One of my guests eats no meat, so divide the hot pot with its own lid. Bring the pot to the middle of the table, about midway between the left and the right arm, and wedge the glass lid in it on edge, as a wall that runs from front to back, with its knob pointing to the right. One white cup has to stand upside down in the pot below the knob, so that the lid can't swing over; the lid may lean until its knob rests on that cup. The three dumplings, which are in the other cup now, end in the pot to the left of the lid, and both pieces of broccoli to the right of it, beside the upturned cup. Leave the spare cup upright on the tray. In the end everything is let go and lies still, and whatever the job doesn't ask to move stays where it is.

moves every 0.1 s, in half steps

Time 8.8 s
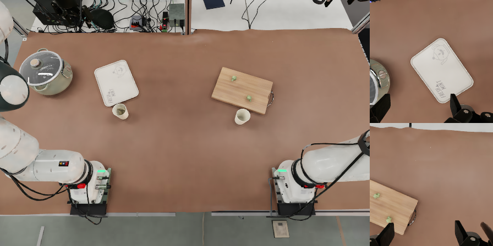C569 R655638428503600509600496507090e642593306 L383662434493600504597507479090e378594311

L478508498502504498481
L458516496504508496481
L414534493508516494481
L380544485512522490500
L356550473514526486500
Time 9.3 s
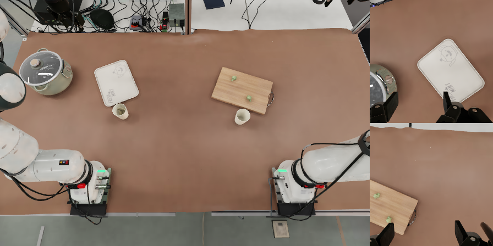C569 R655638428503600509600496507090e642593306 L370668436495600508596507472071e376593310

L348552463516528484500
L350550461516530484500
L356550461518532484500
L360550467518532484500
L362550471518532484500
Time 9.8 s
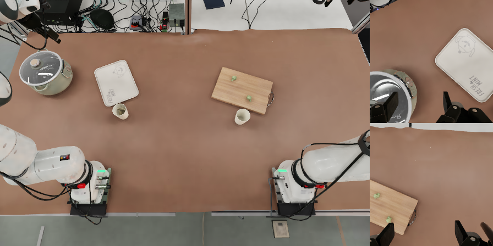C569 R655638428503600509600496507090e642593306 L338680431507598517590501456071e368592306

L360550477518530486500
L358554485520530486500
L354558493520530486500
L352562499518530486500
L350560505518530488500
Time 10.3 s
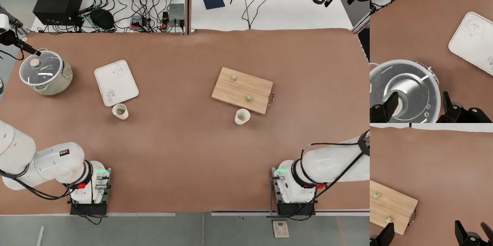C569 R655638428503600509600496507090e642593306 L309691424519595525580499440071e359595310

L352556511518530488500
L380544515514526488500
L406532519512522488500
L448512522508516492500
L478498524506512494500
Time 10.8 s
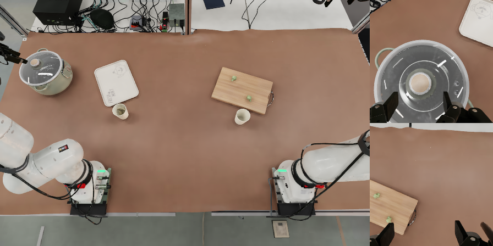C569 R655638428503600509600496507090e642593306 L288701422526593527573500432071e348603317

L500488524506508496500
L508484520506506496500
L508486514504506494500
L508488512504504494500
L504492510504504496500
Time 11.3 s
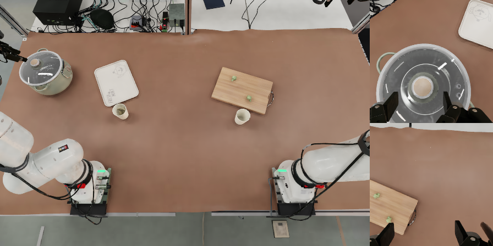C569 R655638428503600509600496507090e642593306 L288699425528592528571500430071e347604319

L498496506
L496502502
L496502500
hold
hold
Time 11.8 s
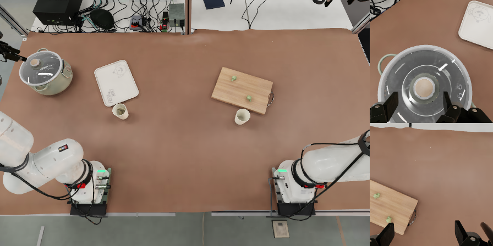C569 R655638428503600509600496507090e642593306 L288699425529591529570500429071e346605319

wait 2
L504520502
L506542504
L512568510
L514586516
L514582518
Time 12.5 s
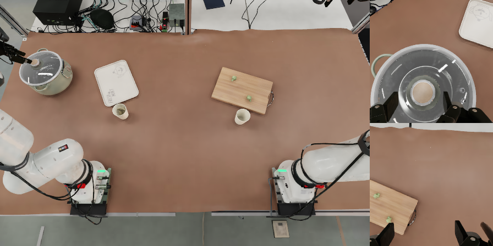C569 R655638428503600509600496507090e642593306 L289707427531591528570498428071e345607322

L514568514
L512548510
L510534506
L506518502
L504510498
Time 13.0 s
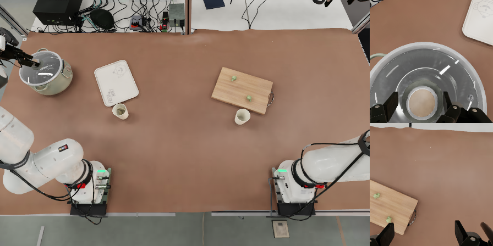C569 R655638428503600509600496507090e642593306 L291716429531591528570498428071e344611325

L504506498500498504460
L504504496500498504460
L504504496500498504460
L504504496500498504460
L500504498502498506460
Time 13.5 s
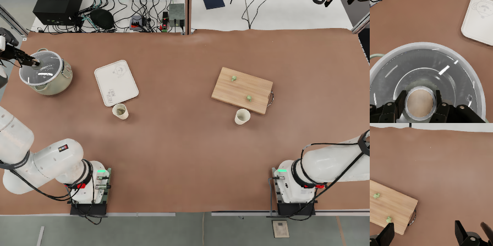C569 R655638428503600509600496507090e642593306 L292716429532591528569498428049e344610325

L500504498502498506460
L500502498502496506460
L500502498502496506490
L500502498502496506490
L500502498502496506490
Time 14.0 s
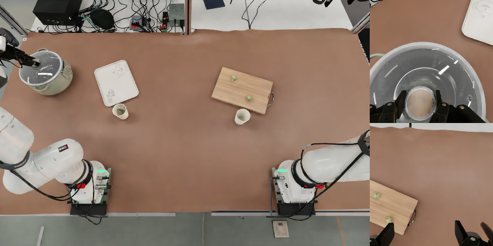C569 R655638428503600509600496507090e642593306 L292716429531591528570498428049e344610324

hold
L500504500
L500504500
L502504500
L502504500
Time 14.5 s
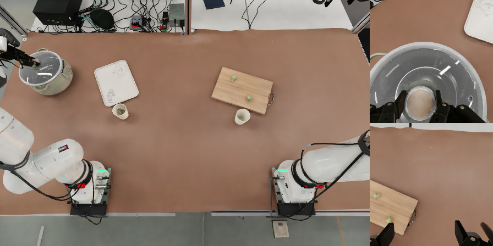C569 R655638428503600509600496507090e642593306 L291716429528591530571501429049e345609323

L502478500
L502452500
L528416504
L554380506
L606388507
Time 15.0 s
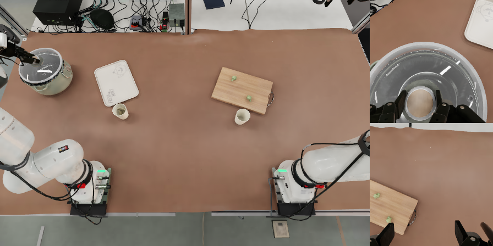C569 R655638428503600509600496507090e642593306 L295710432528591531571502430049e348607322

L648412503
L678444493494504498490
L686468490494504500490
L684476490494502500490
L678476493494502502490
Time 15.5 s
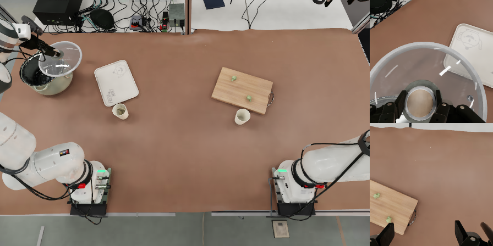C569 R655638428503600509600496507090e642593306 L329706437530590531571501430049e360599317

L672472495
L668468497
L666468499
L664468501
L664468505
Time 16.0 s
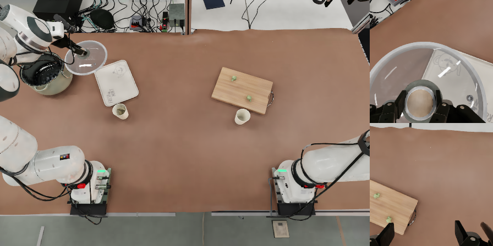C569 R655638428503600509600496507090e642593306 L365707439530591530571500430049e369596314

L664468507
L664468511
L664470513
L662474517
L662482521
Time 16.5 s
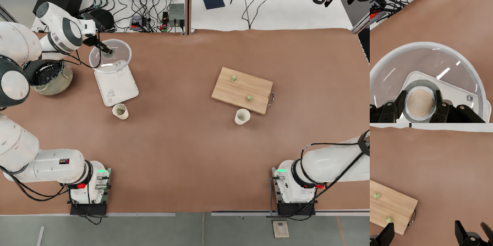C569 R655638428503600509600496507090e642593306 L400707441530591529571500430049e377596315

L660494527
L660504535
L658512543
L658514551
L658520555
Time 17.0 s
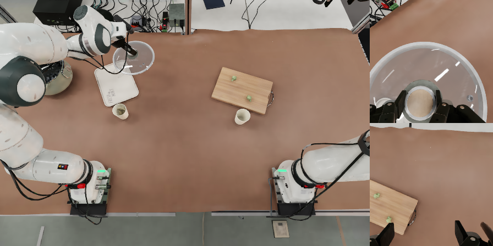C569 R655638428503600509600496507090e642593306 L432712441529591529571500429049e386600320

L658524559
L658528559
L657530561
L657532563
L657532565
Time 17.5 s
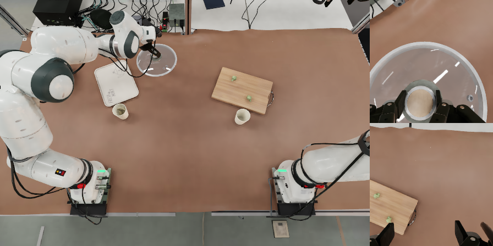C569 R655638428503600509600496507090e642593306 L464721444530591528570498429049e398611330

L653534567
L649534567
L627536563
L604536559
L578538557
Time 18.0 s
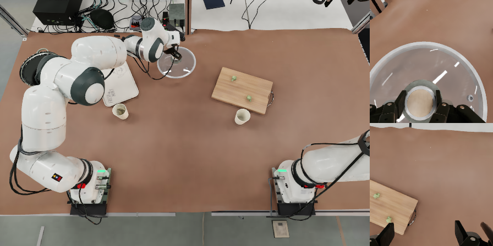C569 R655638428503600509600496507090e642593306 L492732448531591528570498429049e413627338

L562540555500498506490
L536538550500498506490
L518534546502498506490
L502528542502498506490
L492520538502498506490
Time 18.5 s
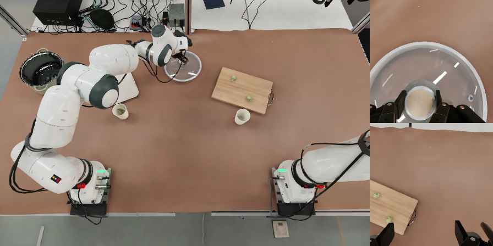C569 R655638428503600509600496507090e642593306 L500744450531591527570498428049e418640341

L490510538502498506490
L490504536502498506490
L492492536504498506490
L490490534502498506490
L488490532
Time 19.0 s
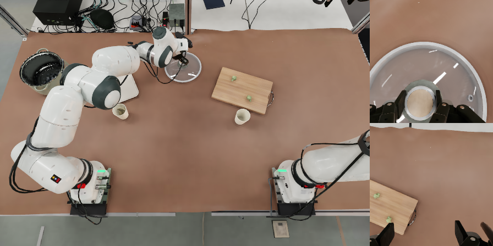C569 R655638428503600509600496507090e642593306 L501747450531591527570498428049e419643342

L488490532
L488490530
L486490530
L488488528
L490486526
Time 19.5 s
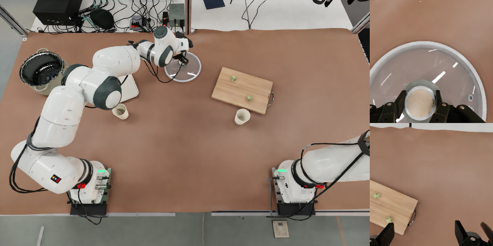C569 R655638428503600509600496507090e642593306 L500747452529592527570499429049e419644342

L490486524
L494486518
L500486508
L508488500
L512488494
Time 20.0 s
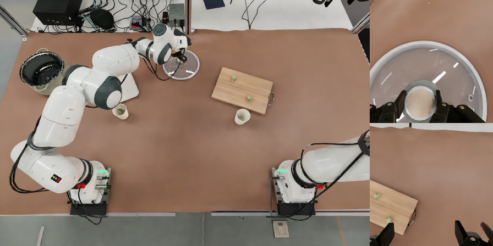C569 R655638428503600509600496507090e642593306 L498747455528592529571501430049e419646343

L512490492
L510492490
L506494490
L502496492
L500496494
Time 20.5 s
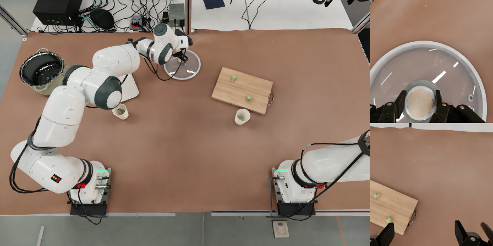C569 R655638428503600509600496507090e642593306 L500746455528592529570500429049e419646343

L496496496
L496496496
L496496496
L496496496
L496498496
L496500496
L496502496
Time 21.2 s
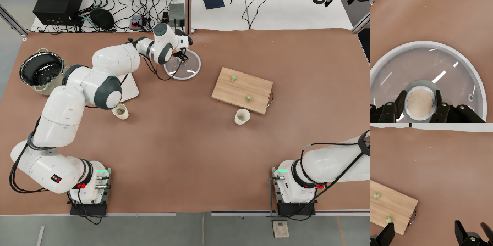C569 R655638428503600509600496507090e642593306 L500745455528591529570500429049e419646343

L496502496
L496502498
hold
hold
hold
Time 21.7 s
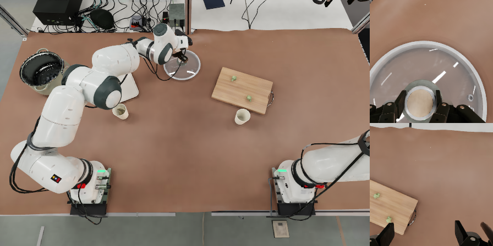C569 R655638428503600509600496507090e642593306 L499746454528592528570500429049e419645343

hold
hold
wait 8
L502484500500500498520
L502470500500500498520
L492432488498502504540
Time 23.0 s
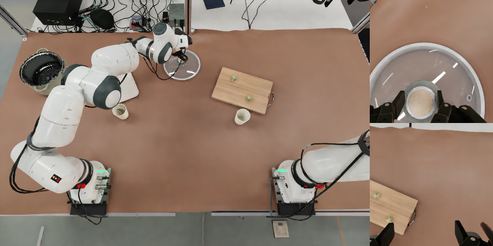C569 R655638428503600509600496507090e642593306 L499743455529591529571500429060e418643342

L482400474496504510537
L447410430486512528523
L417430393480520544510
L395456369476526556500
L385472359477528562500
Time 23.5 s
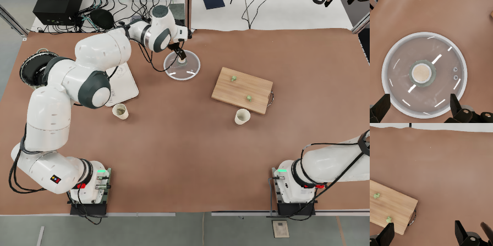C569 R655638428503600509600496507090e642593306 L493726445517596520565504424090e416629337

L381482357477528564500
L381486361479530564500
L381488365479530562500
L381490369481530562500
L379492369481530562500
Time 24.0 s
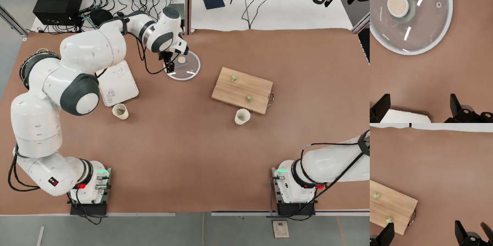C569 R655638428503600509600496507090e642593306 L471719416478598503546513412090e415614325

L379494369481532562500
L379500369479532562500
L377502371479532562500
L377506371478532560500
L377510373480532560500
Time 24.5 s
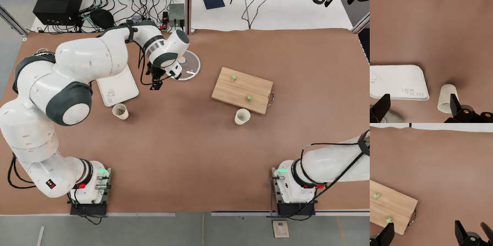C569 R655638428503600509600496507090e642593306 L450718390444582495525511404090e415607316

L379512373480534560500
L379514373480534560500
L393544395480532556500
L407576419482532550500
L436588459488524538500
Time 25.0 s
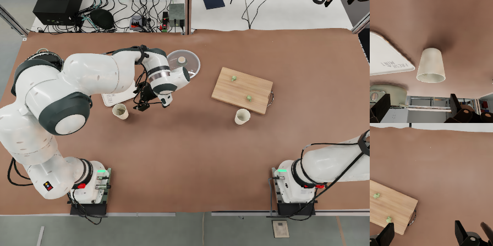C569 R655638428503600509600496507090e642593306 L430724366419558496506502400090e417606311

L460592488492518528500
L484570512498512518500
L500548522502510510500
L508528526506508506500
L514516528506508502500
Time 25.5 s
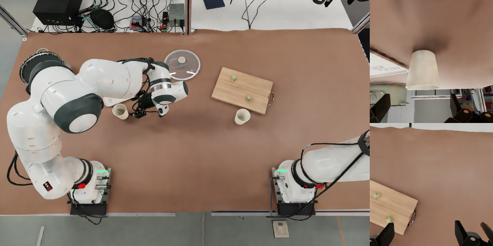C569 R655638428503600509600496507090e642593306 L424733363414551496502497400090e422610314

L516512528506506502500
L514512526506506502500
L512514520506506502500
L508516512
L504514504
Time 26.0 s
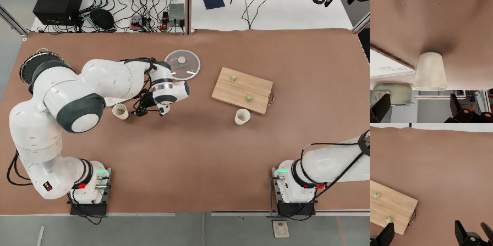C569 R655638428503600509600496507090e642593306 L426734366414551501499500400090e422611314

L502508500
hold
L500496502
L498494502
L498494500
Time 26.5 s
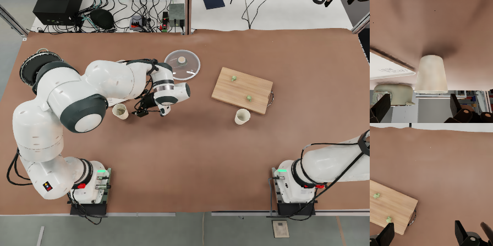C569 R655638428503600509600496507090e642593306 L426735367413550501499500400090e424613315

L496494498
L496494498
L496494498
L496494498
L496494498
L486510488
L476528476
L450546472
L428562473
L422562481
L422554487
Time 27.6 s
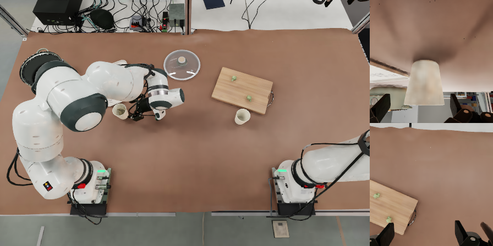C569 R655638428503600509600496507090e642593306 L418743363413549501499500400090e423613316

L432546493
L438540497
L450534496
L460530494
L474522494
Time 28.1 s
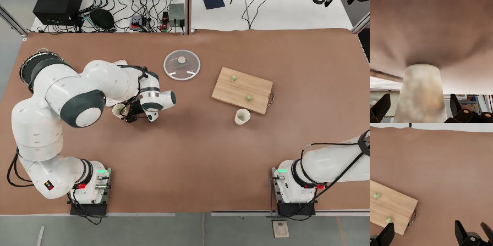C569 R655638428503600509600496507090e642593306 L408748363413549501499500400090e421613318

L486516494
L492512496
L496510498
L496508498500500498460
L496506498500498500460
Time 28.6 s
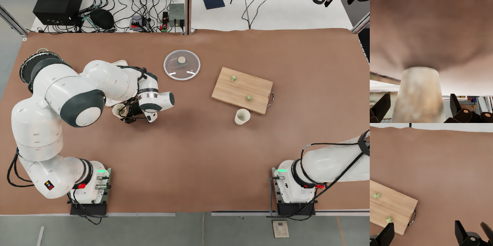C569 R655638428503600509600496507090e642593306 L407749363413550501499500400082e421613318

L496502498500498500460
L498502500500498500460
L498502500498500500460
L500502500498500500460
L500502500498500500460
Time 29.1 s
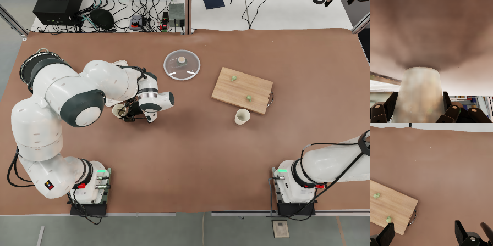C569 R655638428503600509600496507090e642593306 L406749363413550501499500400070e421613318

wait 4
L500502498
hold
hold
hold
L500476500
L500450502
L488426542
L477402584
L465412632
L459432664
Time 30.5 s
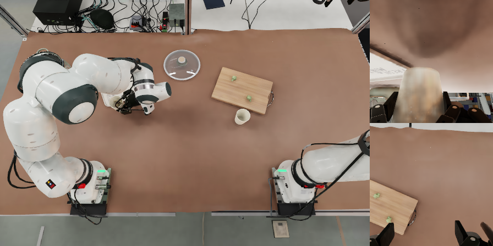C569 R655638428503600509600496507090e642593306 L403742372414551501499500400070e416610319

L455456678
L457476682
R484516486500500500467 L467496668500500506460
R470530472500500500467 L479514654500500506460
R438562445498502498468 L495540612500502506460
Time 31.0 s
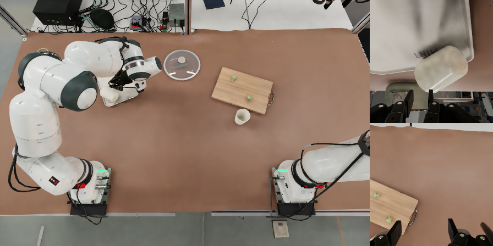C569 R653640428503600509600497507065e642593305 L392737405415552499501500400020e412615328

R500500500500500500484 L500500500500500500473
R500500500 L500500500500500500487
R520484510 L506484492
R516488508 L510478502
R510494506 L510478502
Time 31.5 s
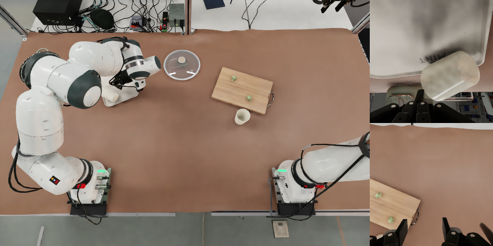C569 R651642427502600509600497507056e641592304 L390740406414552498501499400000e412619332

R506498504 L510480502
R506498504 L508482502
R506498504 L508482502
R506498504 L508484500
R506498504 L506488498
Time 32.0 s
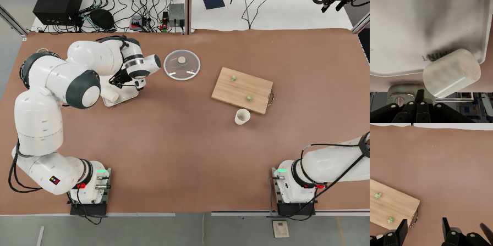C569 R652641427502600509600497507056e641592304 L391738407415552499501500400000e412618331

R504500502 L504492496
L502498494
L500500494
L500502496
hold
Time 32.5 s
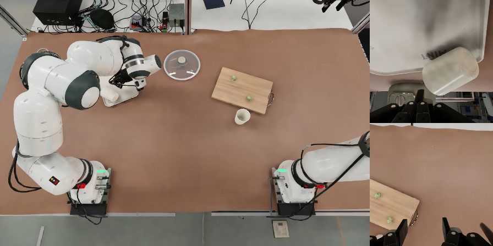C569 R652641428503600509600497507056e641593304 L391737407415552500500500400000e412617330

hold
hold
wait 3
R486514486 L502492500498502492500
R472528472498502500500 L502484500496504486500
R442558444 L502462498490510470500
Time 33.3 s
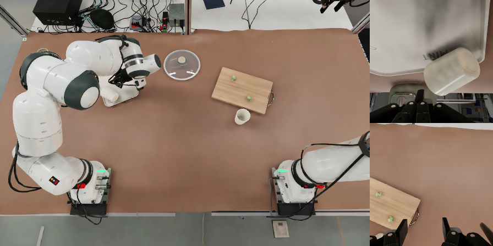C569 R650643427502600508600497508056e641592303 L392737408416554501499500400000e410615329

R417582419498504498500 L498444494486514456500
R399598395500506496500 L492438486482516442500
R389606375500508496500 L486440478479516436500
R389608367502508496500 L480458468479518434540
R393610363502508496500 L480478464481520434540
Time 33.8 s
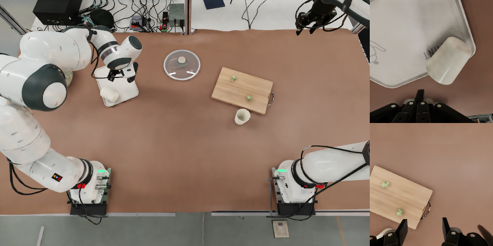C569 R633659415504600504600496508056e638589293 L391729409437577502488493401001e397602320

R397610365502508496500 L480498462481522434540
R401610369502508496500 L482506462481522436540
R403610373504508498500 L484508466481522438540
R403608377504508498500 L486506470481522438540
R405606379504508498500 L486504474483522438537
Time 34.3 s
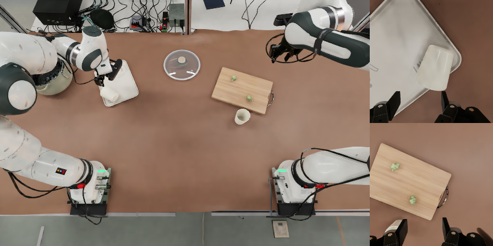C569 R611680395506600501600493506056e636587280 L387729403475597496472489405066e384594310

R403606379504510498500 L486502478485522438524
R403604381504510500500 L486502480486522440511
R403604381502510500500 L488500480486524440500
R403602381502510502500 L490500480486522442500
R401602383502510504500 L494500482484522442500
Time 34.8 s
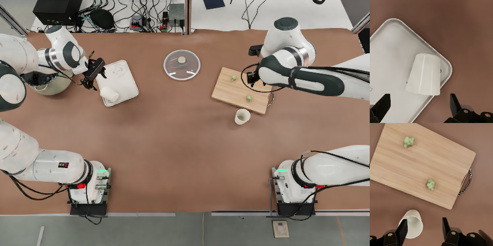C569 R589702373511599500599489505056e633587276 L382730397516598487454495411090e377593310

R399602387500512504500 L498500494486518452500
R399602391498512504500 L502502506488514462500
R413590409498512506500 L508508516492510476500
R429576429498512506500 L514510518494506484500
R458550454498512506500 L516508518496504490500
